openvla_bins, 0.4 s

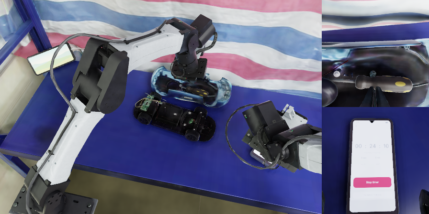R 314 102 702, 40 7 91, 77 51 -38, 98. L 106 -90 843, 24 38 90, 94 13 -31, 3. Camera 698, 1 -59 -81

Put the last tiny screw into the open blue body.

128 128 128 128 128 128 254 128 128 127 129 128 128 43
